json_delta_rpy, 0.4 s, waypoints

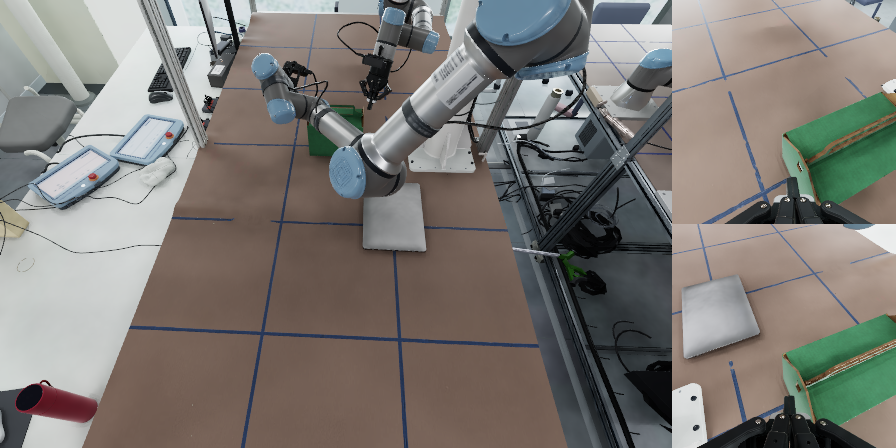R 293 -27 192, 23 48 -85, 90 -44 -1, 0. L 553 9 193, -23 -47 -85, -90 44 0, 0. Camera 378 1109 1013, 2 -58 -82, -100 -4 -1

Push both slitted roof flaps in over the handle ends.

{"right": {"position": {"x": 16.6, "y": -2.2, "z": 1.5}, "rotation": {"roll": 0.0, "pitch": 0.0, "yaw": -0.2}}, "left": {"position": {"x": -16.9, "y": 2.2, "z": 0.5}}}
